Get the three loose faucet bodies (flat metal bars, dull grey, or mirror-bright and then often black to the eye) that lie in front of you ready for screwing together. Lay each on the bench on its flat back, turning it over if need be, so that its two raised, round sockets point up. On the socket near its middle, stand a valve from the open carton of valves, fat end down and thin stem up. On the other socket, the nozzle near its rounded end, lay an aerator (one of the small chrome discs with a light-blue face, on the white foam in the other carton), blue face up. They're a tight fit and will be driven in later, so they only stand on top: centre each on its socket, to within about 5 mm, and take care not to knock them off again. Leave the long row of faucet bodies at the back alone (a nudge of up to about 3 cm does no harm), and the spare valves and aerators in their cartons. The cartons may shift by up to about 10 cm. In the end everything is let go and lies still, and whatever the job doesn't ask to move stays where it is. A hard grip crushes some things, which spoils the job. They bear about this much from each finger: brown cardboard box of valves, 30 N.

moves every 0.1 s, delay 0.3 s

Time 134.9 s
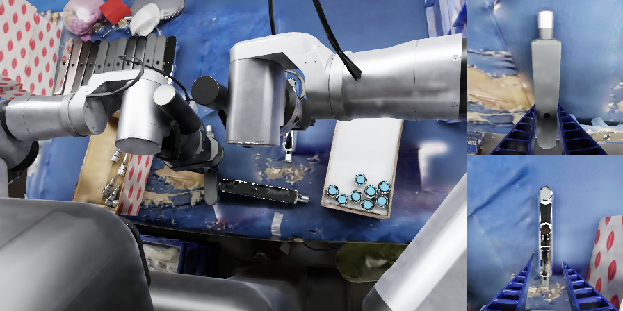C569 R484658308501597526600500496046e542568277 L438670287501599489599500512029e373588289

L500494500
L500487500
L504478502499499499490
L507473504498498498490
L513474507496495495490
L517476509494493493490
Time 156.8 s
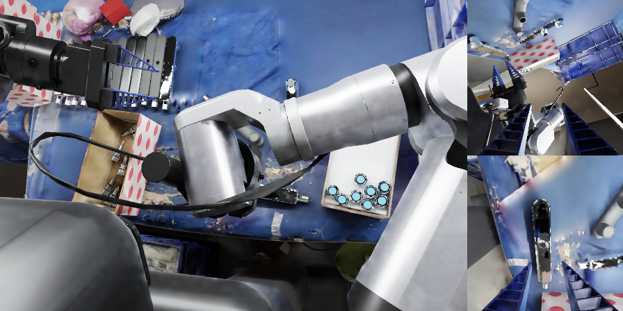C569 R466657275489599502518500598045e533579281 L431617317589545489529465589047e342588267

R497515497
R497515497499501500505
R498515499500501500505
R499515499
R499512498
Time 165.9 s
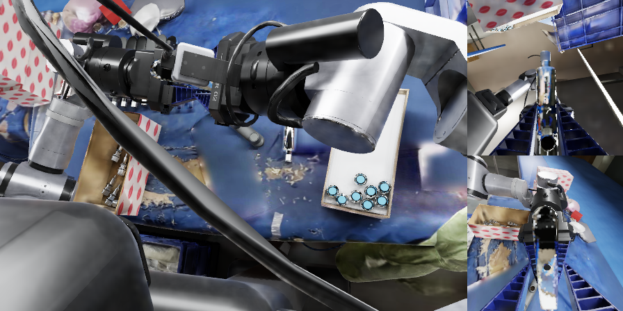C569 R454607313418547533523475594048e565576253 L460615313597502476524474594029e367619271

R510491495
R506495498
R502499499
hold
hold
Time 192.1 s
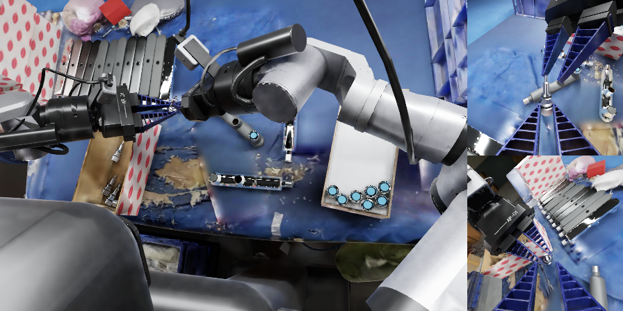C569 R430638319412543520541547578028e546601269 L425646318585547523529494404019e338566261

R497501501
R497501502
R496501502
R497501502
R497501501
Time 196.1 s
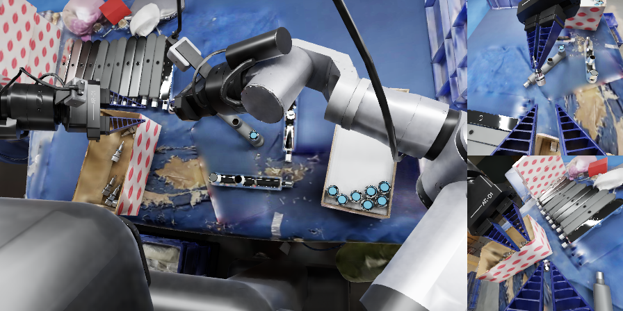C569 R426640320412544521542547578011e542602271 L410640314580559506503507400027e336561256

L486499500507514509500
L488499500506514509500
L489499501507515509500
L489499502508515509500
L489500502507515509500
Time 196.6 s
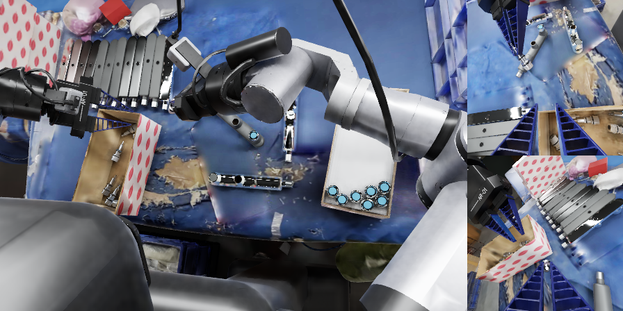C569 R426640320412544521542547578011e542602271 L402641312569572494473518405027e337561258

L491500501507515509500
L492500501507515509500
L492500500507515509500
L493500501507515509500
L494501500507515509500
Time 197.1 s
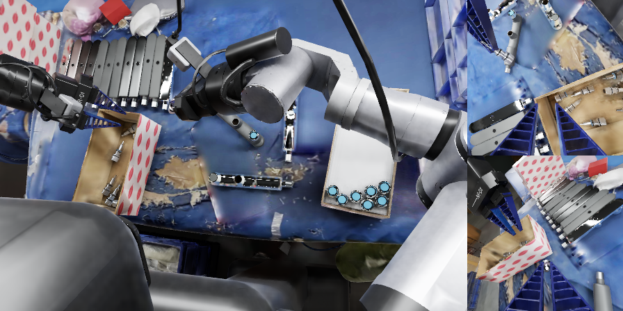C569 R426640320412544521542547578011e542602271 L395642312553584487445522419027e340559261

L495501500507516509500
L494501500507516509500
L494501500507515509500
L495502499507515509500
L495503499506516510500
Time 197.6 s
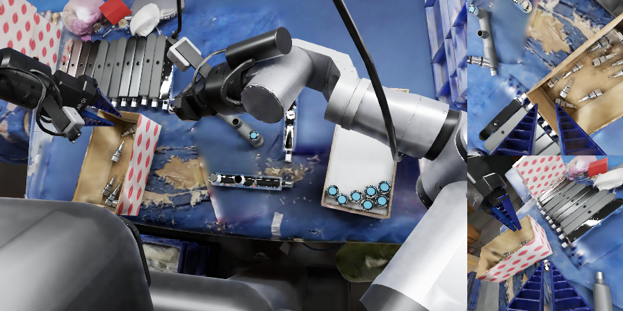C569 R426640320412544521542547578011e542602271 L391643312534593486422520440027e342557263

L495502499506516510500
L495502499506515509500
L495503499506515509500
L496502499506514508500
L497502498505512507500
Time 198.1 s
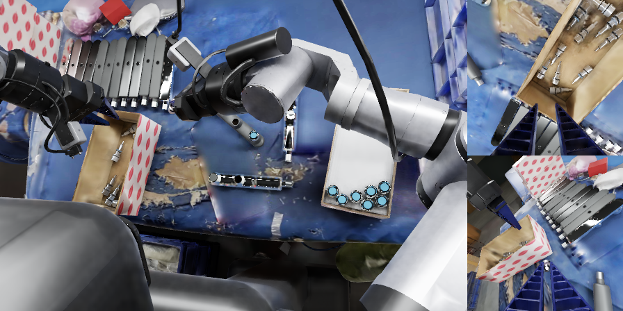C569 R426640320412544521542547578011e542602271 L388645312514599492406510466027e343555264

L497501499503508505500
L498500499502505503500
L499500500501503501500
hold
hold
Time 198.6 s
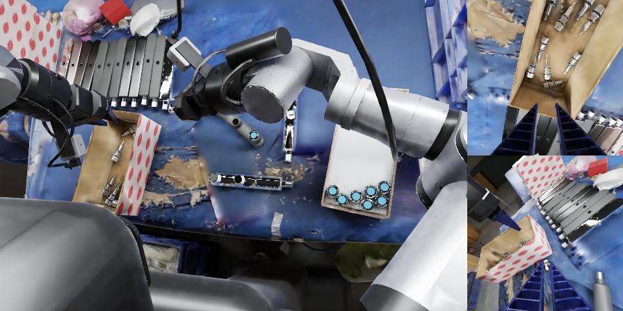C569 R426640320412544521542547578011e542602271 L385646312501600499401501486027e343554264

hold
R505504499503497497491e502498500
R521512495510491488491e507491499
R542520492517484478491e514481499
R557521490520478473491e517475498
R563519490519476472491e517474497
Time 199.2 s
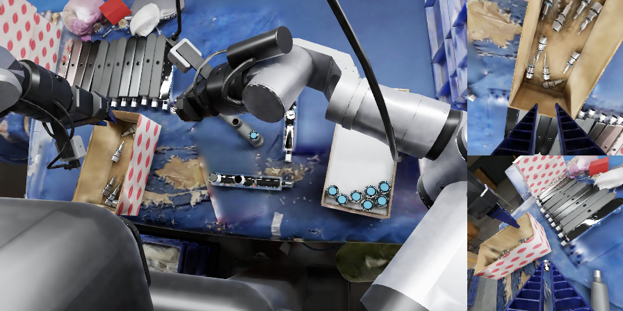C569 R428642319414547519541542581011e543601271 L385646312500600499401500488027e343554264

R557514492514479476491e513477496
R538507495509486484491e508485498
R515502498503494494491e503493499
R502500499
hold
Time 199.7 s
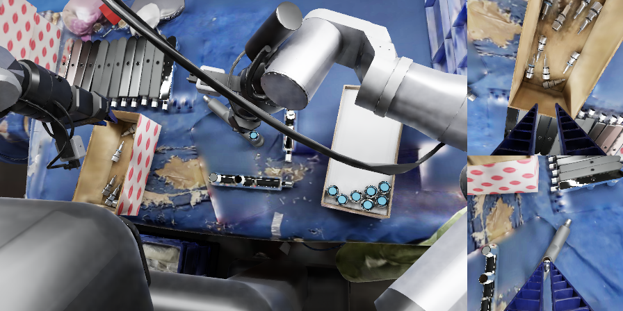C569 R456652314437577509517502598011e550591269 L385646312500600499401500488027e343554264

hold
hold
R494502500
R489505500
R490504500
R491506501
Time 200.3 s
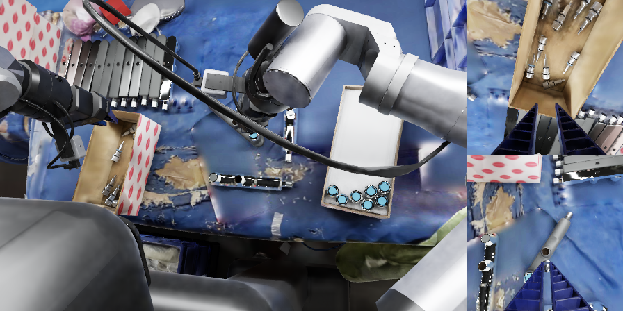C569 R458652314439579508514500599011e550589269 L385646312500600499401500488027e343554264

R490508501
R489508499
R493504500
R497503501
R499504501
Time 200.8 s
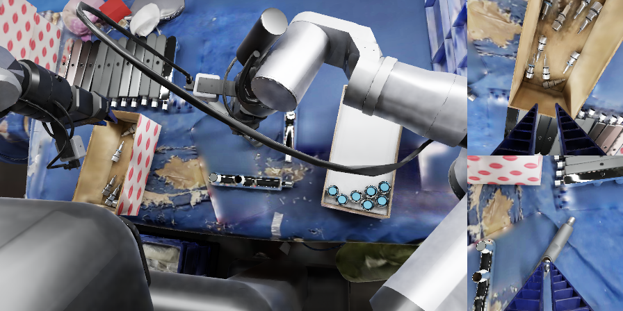C569 R453655314439579508514500599011e547591271 L385646312500600499401500488027e343554264

R499503500
R499502499
hold
hold
R500501499500500500519
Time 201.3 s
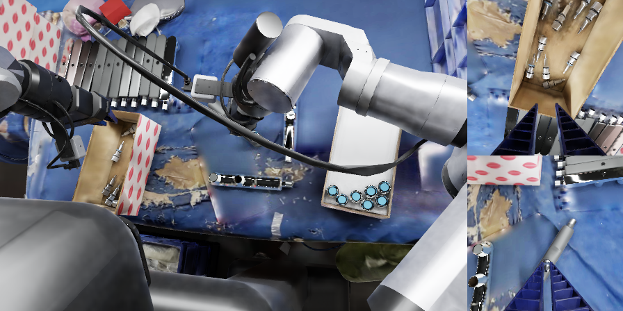C569 R452656315439579508514500599011e546592272 L385646312500600499401500488027e343554264

R500500500500500500519
R500500499500500500515
hold
hold
hold
hold
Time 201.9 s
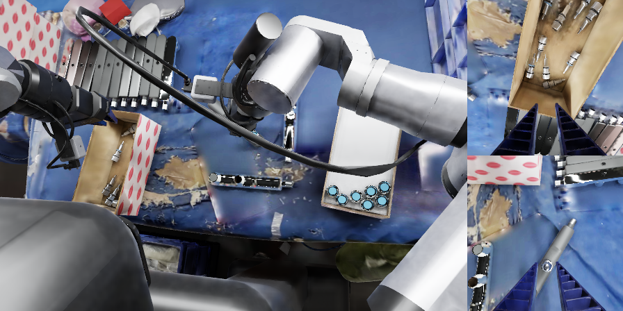C569 R452657314439579508514500599028e546592272 L385646312500600499401500488027e343554264

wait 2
R503495500
R506490500
R508484500
R508480500
R507482500
R506485500
R503491500
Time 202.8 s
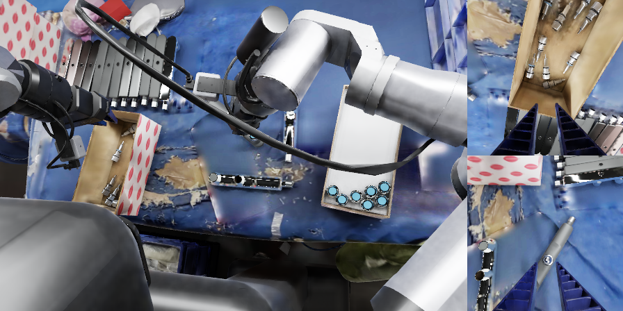C569 R454653314439579508514501599028e548590271 L385646312500600499401500488027e343554264

R501495501
R499498500
hold
hold
hold
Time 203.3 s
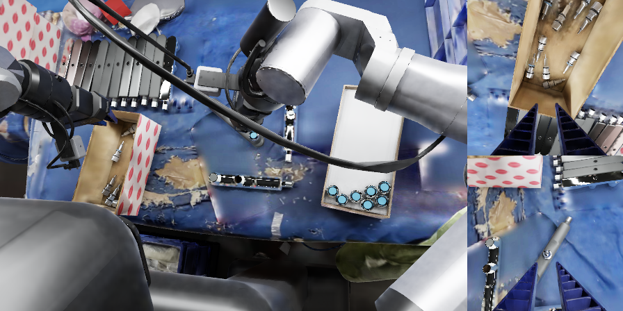C569 R457648314439579508514500599028e551587269 L385646312500600499401500488027e343554264

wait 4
R511499493499500498500e506498495
R538496474495500493500e521492483
R571494450491499486500e536484467
R592492430489497479500e541477455
R596490422489495476500e536472452
R583490428490495477500e526472457
R554493452494496484500e514480472
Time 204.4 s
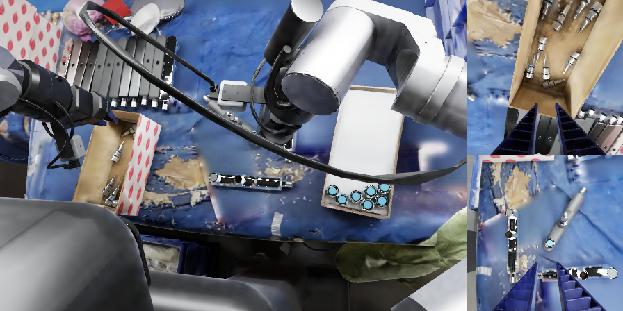C569 R477646298451587499513508599028e559583261 L385646312500600499401500488027e343554264

R522497480498498493500e505491489
R505500496
R500500499
R500500500
hold
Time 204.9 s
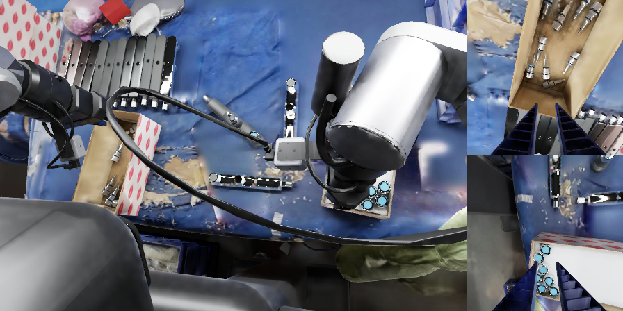C569 R505642273477596486510517598028e569573245 L385646312500600499401500488027e343554264

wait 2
R500503500 L500506499
R499505499 L500512499
R499505498 L500513497
R499506498 L500513497
R499507499 L500514497
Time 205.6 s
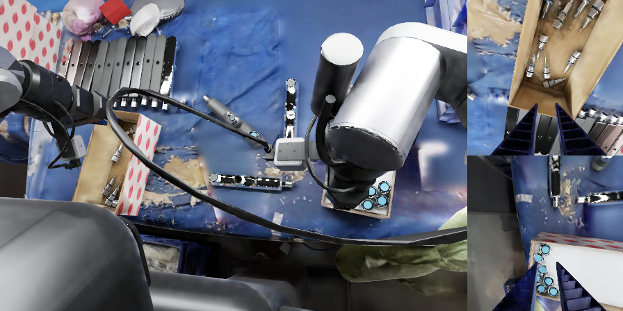C569 R505643274477596486510516598028e569573246 L385647312501600500401501488027e343555264

R498507498 L500516496
R498506498 L500516496500499500500
R498507498 L500516496
R498507498 L500516496e499512504
R498505498 L501512497e499512503
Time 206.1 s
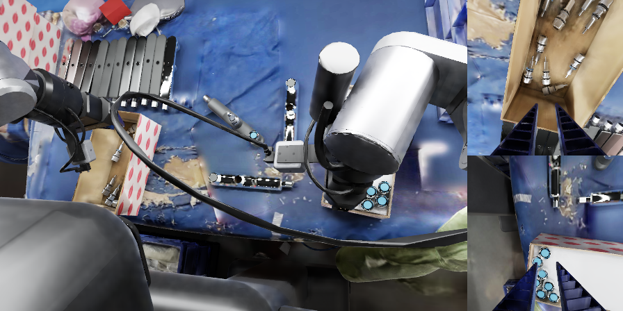C569 R505646273477596486510516598028e569574246 L385653312501600500401501487027e344557265

R499505498 L501512497
R499506498 L501514498
R498507498 L500516497
R498507498 L500516497
R498507498 L500516497
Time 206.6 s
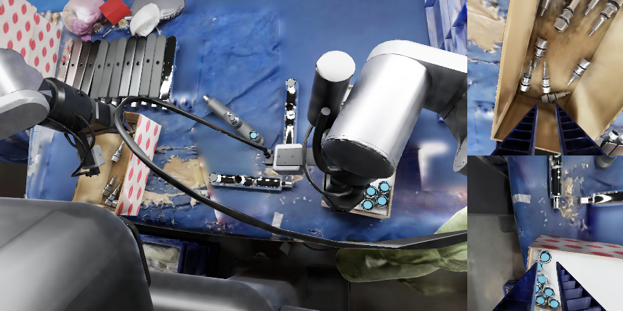C569 R504648273477596486510516598028e569576246 L385660311501600500401501487027e343561266

R499505498 L500511498
R499504498 L499512498
R499506498 L500514499
R498506498 L500513497
R498504498 L500510499
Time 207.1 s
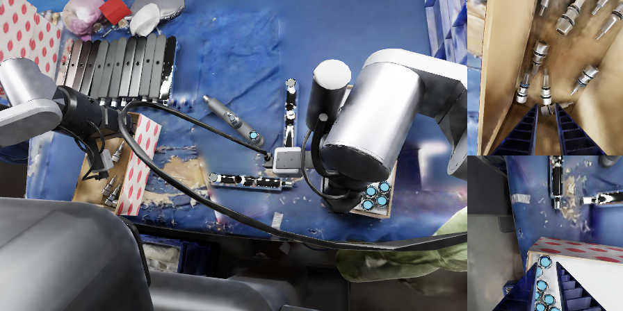C569 R503651272477596486510516598028e569578246 L385667311501600500401501487027e344563268

R499503499 L499508499e499509501
R499502499 L499505499e499508500
L501502499
R500501499500500500472 L501500500500499501473
R500501499500500500472 L500500499500499501473
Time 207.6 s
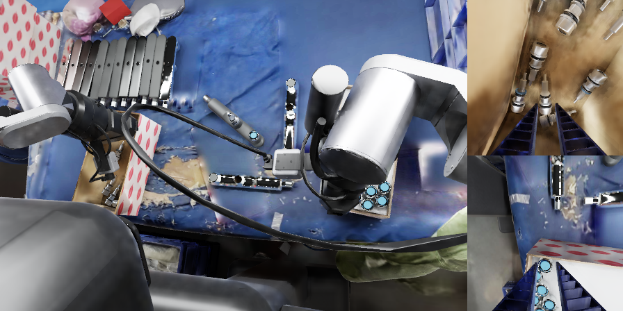C569 R503653272477596486510516598028e568579247 L385672310500600500401500487027e344566269

R500500499499500500480 L501500499500500500482
R500500500499500500480 L501500499499500500482
R500500500500500500480 L501500500500500500482
hold
R500496500 L501494500
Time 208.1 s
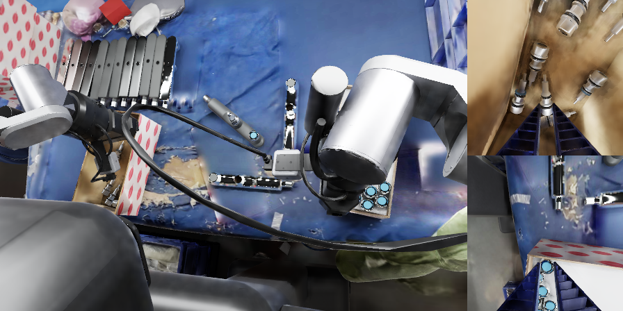C569 R503653272477596486510517598021e568579247 L385672310500600500401500486019e344567269

R500493501 L500488499
R500486501 L500476501
R500480501 L500467501
R493475503 L502457502500500499490
R486472505 L504452501
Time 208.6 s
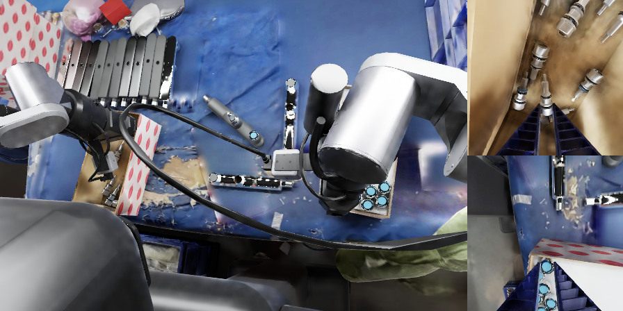C569 R503651271477596485510517598021e568578247 L385668310500600500401500486019e343565268

R477472506 L513455501500499496490
R472474507 L520461499499498493490
R478481506 L518475498498497494490
R487488504e491490513 L514487500499497495490
R490491502e493488509 L512493499498497495490
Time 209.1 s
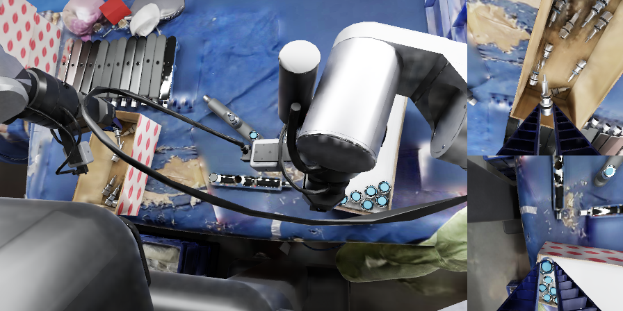C569 R496639273477596485511517598021e565575254 L389647309504600497401504484019e342558264

R490491503 L513493499498497495490
R489491503 L513493499498498495490
R493494502 L509495500499499496490
R493494501 L509496501499498495490
R491493501e494488506 L513497499497496493490
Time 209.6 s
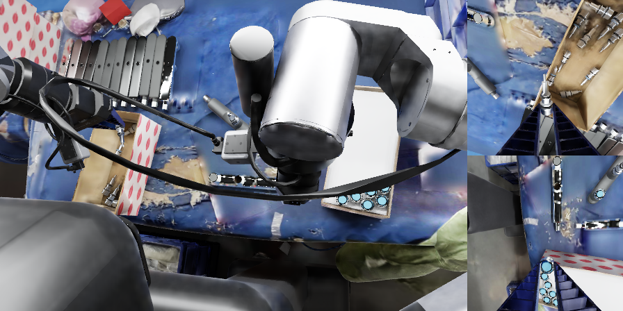C569 R489632275477596486510517598021e559573261 L396641307514599494403512479019e342556263

R490492502e493486506 L513498499497496492490
R492492503 L512498499497496493490
R495496501 L506499500499497496490
R495496501 L506499501498497494490
R494495501 L508500499496496491490
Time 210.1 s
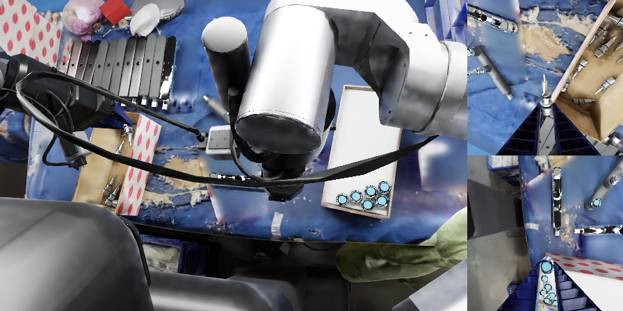C569 R485629275477596486510517598021e556569265 L402639307524597491406521474019e342557263

R493494501e495490503 L508501501496495491490
R496497500e498490500 L504501501498496495490
R497497502 L503501502497495492490
R496496501 L506502501495494487490
R497497501 L501503502496495492490
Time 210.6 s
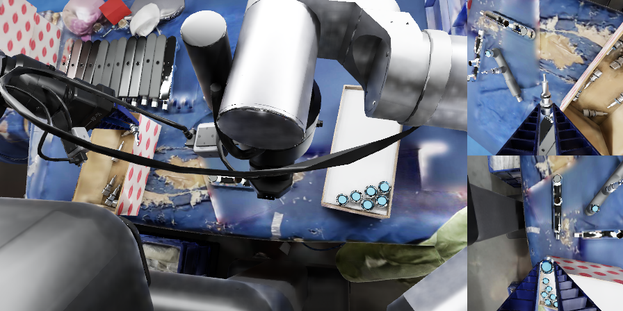C569 R482627276477596486510517598021e554567267 L406639306538592488412532466019e341559262

R498497500 L500503503496494491490
R497497500 L503501503495493486490
R497497500 L499503504494492486490
R497497501e498491500 L500501505494492486490
R496496501e497490500 L501498504493492485490
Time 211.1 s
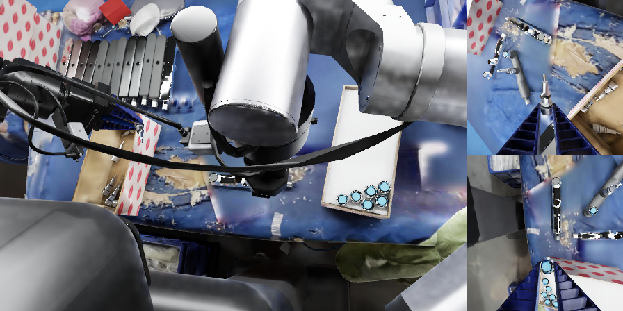C569 R480626277477596486510517598021e553566268 L409639307556581485422545456019e339561261

R495496502 L502496503493492485490
R494495501 L502495502494493488490
R493494501 L503494502495494490490
R495495501 L503494501497496492490
R496496501 L502496500498498495490
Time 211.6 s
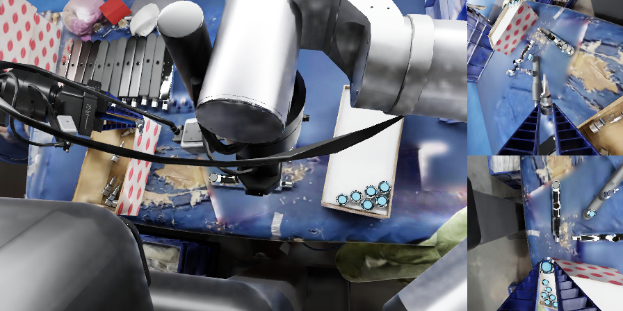C569 R478624277477596486510517598021e551563269 L411637308578561486444557440019e337566259

R498498500 L501498500
Re499495499
Re500495499
hold
hold
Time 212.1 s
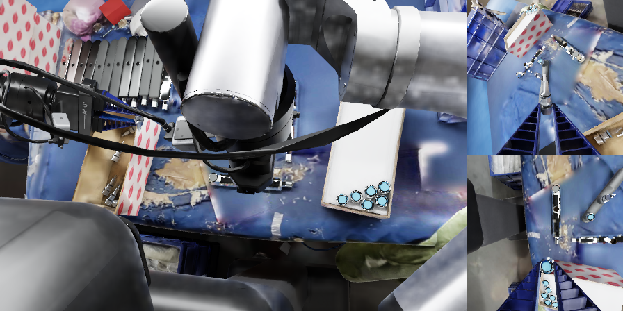C569 R476622277477596486510517598021e549562270 L412635309584553487453560435019e336568259

hold
R495502502500499501490e496501503
R484508508499494501490e486506512
R469519513499489502490e471514523
R458529516498485502490e459520528
R452539514498482501490e450524528
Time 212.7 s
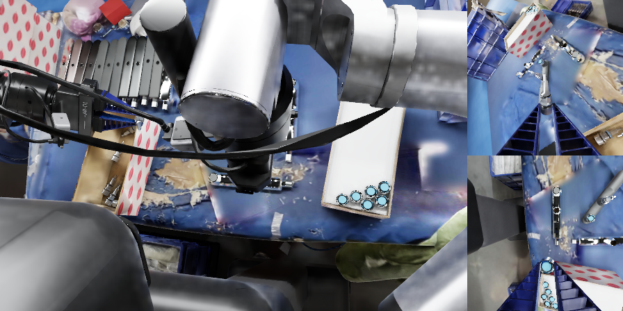C569 R475623278477596485508517598021e547562272 L412635309584553487453560435019e336568259

R451546511499481500490e444525524
R454547506500481499490e444524518
R460545502502482498490e448522511
R470537499502486498490e458517506
R483523499501492498490e474510502
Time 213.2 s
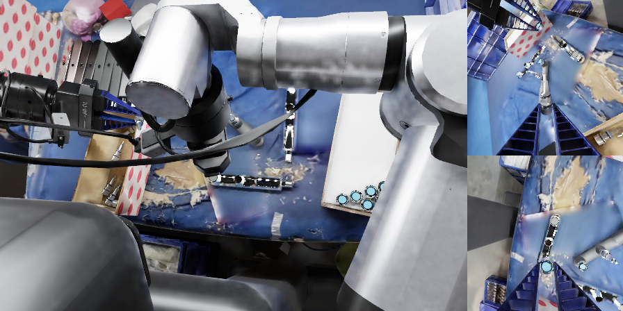C569 R452641285481595477476518595021e525572284 L412635309584553487453560435019e336568259

R494509501501497499490e489504501
R499502502
hold
hold
hold
